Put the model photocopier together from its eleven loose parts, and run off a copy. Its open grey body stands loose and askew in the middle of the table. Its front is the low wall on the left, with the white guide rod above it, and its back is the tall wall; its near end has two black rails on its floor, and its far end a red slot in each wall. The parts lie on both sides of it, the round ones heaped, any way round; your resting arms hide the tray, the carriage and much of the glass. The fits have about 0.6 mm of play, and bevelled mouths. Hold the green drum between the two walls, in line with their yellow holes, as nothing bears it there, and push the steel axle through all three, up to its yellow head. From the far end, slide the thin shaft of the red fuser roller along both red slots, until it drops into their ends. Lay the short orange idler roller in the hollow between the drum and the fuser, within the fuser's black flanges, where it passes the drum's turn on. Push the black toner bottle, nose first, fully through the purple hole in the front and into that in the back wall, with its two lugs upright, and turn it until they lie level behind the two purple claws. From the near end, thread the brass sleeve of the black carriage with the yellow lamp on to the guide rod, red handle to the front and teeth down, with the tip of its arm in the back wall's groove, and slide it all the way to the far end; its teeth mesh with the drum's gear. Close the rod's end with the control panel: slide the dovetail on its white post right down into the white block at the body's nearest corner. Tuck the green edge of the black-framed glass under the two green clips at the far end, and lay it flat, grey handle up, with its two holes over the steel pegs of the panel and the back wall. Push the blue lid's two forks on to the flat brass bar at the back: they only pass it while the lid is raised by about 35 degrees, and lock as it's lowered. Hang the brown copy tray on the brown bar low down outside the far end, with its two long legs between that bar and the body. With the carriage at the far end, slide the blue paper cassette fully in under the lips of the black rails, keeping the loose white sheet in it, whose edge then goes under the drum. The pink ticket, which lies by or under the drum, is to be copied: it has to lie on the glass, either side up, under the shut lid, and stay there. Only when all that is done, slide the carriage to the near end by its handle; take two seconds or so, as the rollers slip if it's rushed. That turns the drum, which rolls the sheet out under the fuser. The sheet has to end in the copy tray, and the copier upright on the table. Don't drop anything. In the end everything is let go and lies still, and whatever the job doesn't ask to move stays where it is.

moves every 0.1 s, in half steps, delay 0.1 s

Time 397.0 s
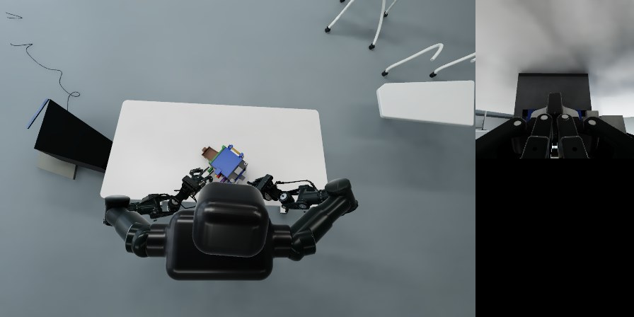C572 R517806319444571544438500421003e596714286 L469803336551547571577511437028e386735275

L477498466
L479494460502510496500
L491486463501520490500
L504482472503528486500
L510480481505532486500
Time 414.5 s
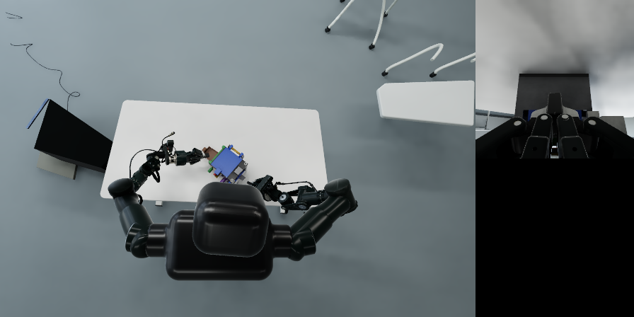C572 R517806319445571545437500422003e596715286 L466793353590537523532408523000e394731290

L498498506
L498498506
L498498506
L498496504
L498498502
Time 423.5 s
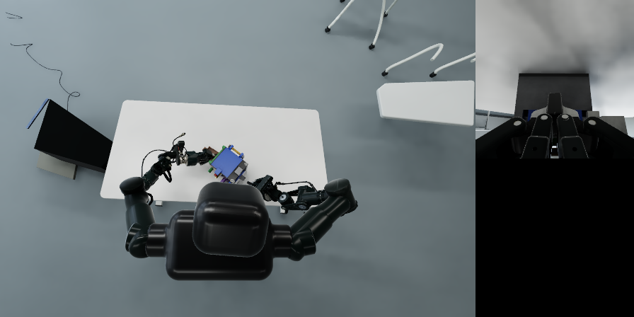C572 R517806319445571545437500422003e596715286 L478798354590538522532408524000e402735292

L497494508
L497496506
L497496506
L496498504
L498498504
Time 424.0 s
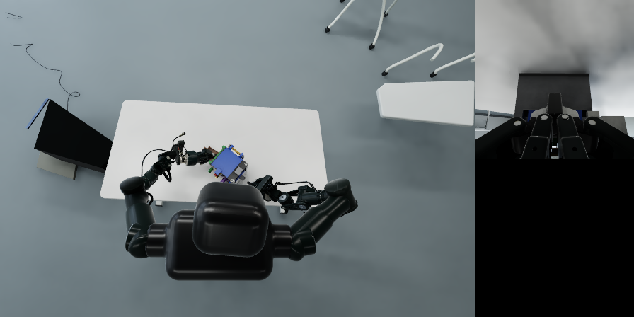C572 R517806319445571545437500422003e596715286 L478798354590537523532408523000e402735292

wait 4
L504504498
L508508495
L511506491
L511504489
L509500489
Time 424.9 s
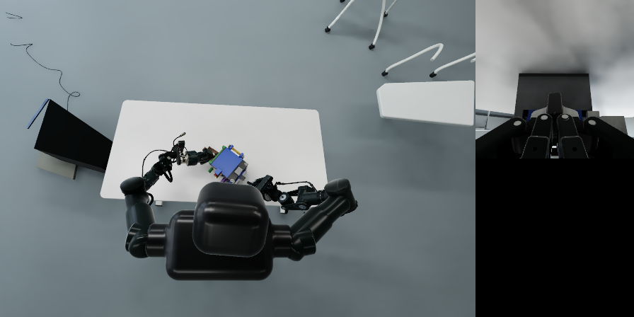C572 R517806319445571545437500422003e596715286 L479798354590537524532408523000e402735292

L509500487
L511502487
L509504487
L505498490
L501492490
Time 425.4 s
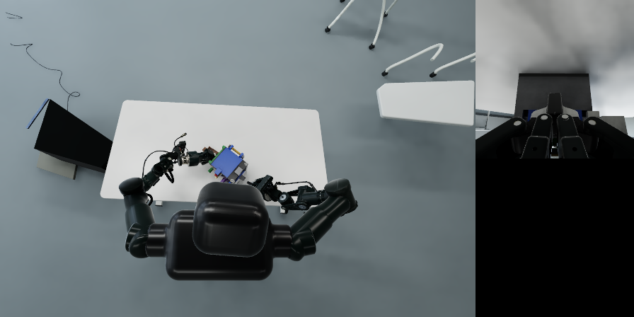C572 R517806319445571545437500422003e596715286 L481797354590537524532408523000e401735292

L494496497
L490500505
L492502505
L496504504
L496508502
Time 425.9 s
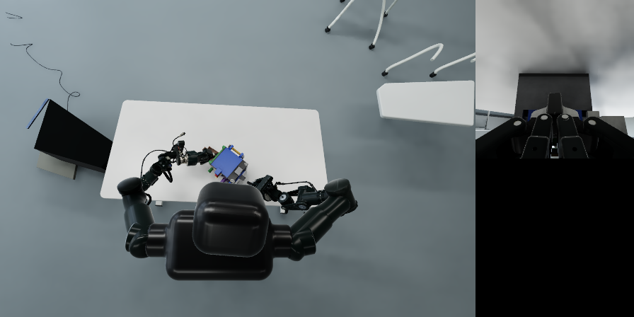C572 R517806319445571545437500422003e596715286 L479796354590537524532408523000e401734292

L498508500
L502504498e507496509
L506502498e505494508
hold
hold
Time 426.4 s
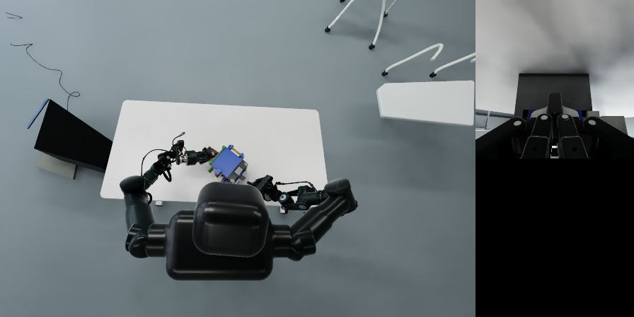C572 R517806319445571545437500422003e596715286 L478798355590538524532408523000e402734293

L504500496
L504500496
hold
hold
hold
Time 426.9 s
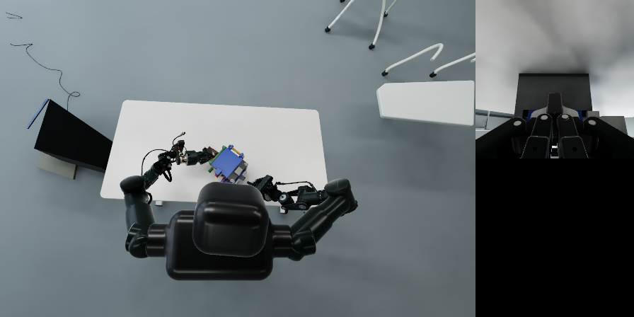C572 R517806319445571545437500422003e596715286 L478797355590537523532408523000e402734293

L504504498
L505506494
L507504491
L507502491
L507502491
L507502489
L507504489
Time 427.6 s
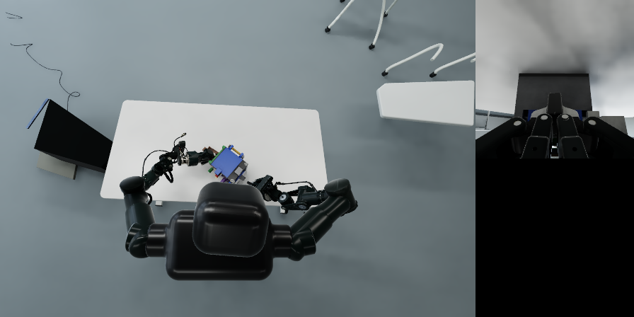C572 R517806319445571545437500422003e596715286 L480797354590537524531408523000e402734293

L507504487
L503500490
L499494492
L490498501
L485500509
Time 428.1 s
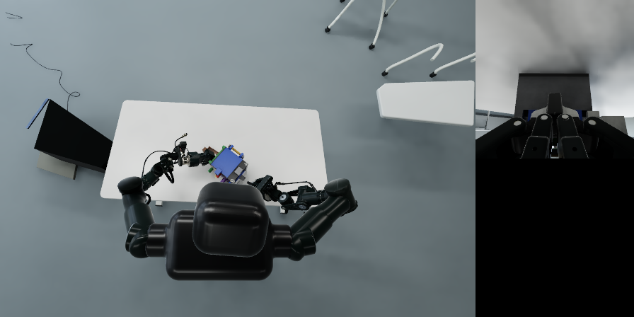C572 R517806319445571545437500422003e596715286 L481796352590537523532408523000e401734292

L485504513
L491508511
L500510502
L508510495
L509504493
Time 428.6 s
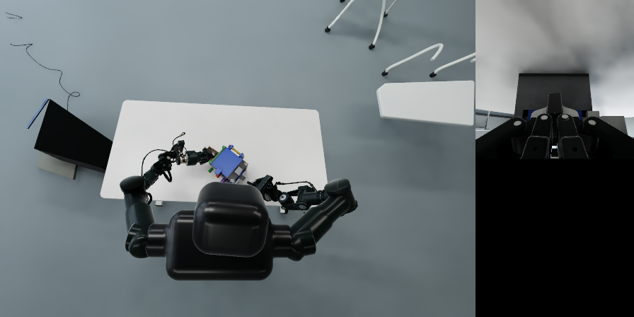C572 R517806319445571545437500422003e596715286 L479798354590537523532408523000e402734293

L505502494
L507500489
L507502489
L507504489
L507504489
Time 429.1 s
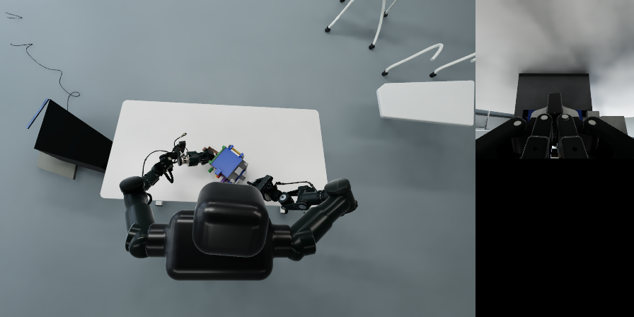C572 R517806319445571545437500422003e596715286 L480797354590537524531408523000e402734292

L503498490
L499494492
L490498501
L485500509
L485504511
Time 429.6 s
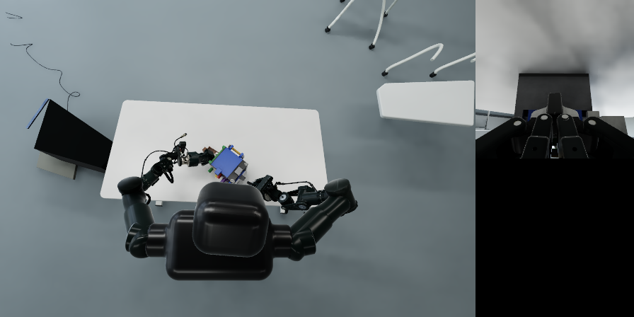C572 R517806319445571545437500422003e596715286 L480796353590537523532408523000e401734292

L491508511
L500510502
L508508495
L509504493
L507502491
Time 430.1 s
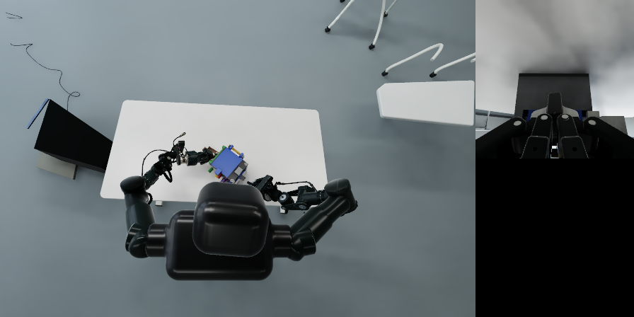C572 R517806319445571545437500422003e596715286 L479798354590537524532408523000e402734293

L507500491
L507502489
L507504489
L507504487
L503498490
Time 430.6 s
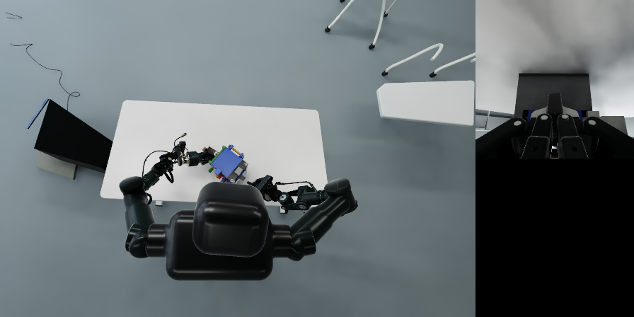C572 R517806319445571545437500422003e596715286 L481797354590536524531408523000e401734292

L501494492
L492498501
L487500509
L489500509
L495502506
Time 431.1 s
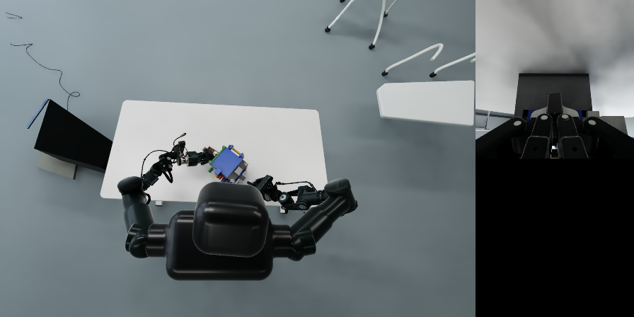C572 R517806319445571545437500422003e596715286 L480796353590537523532408524000e400734292

L495506506
L494508504
L498504502
hold
hold
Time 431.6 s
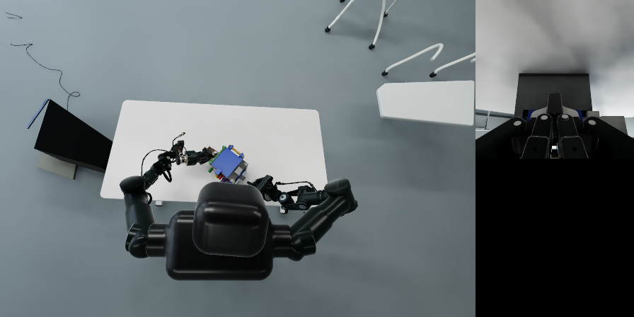C572 R517806319445571545437500422003e596715286 L478798354590537524532408523000e402734293

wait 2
L484490499
L468482499
L464484501
L470488500
L476490498
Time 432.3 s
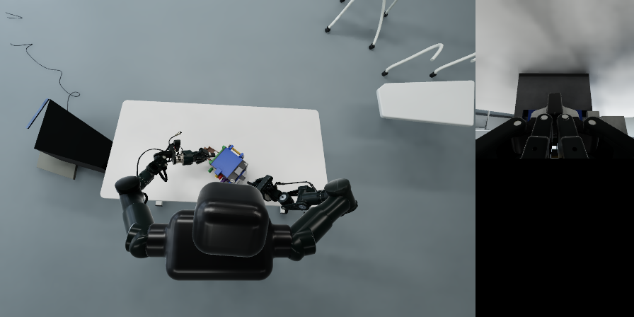C572 R517806319445571545437500422003e596715286 L473795354590538523532408523000e398732292

L478494498
L480496498
L482496499
L484496499
L484496497
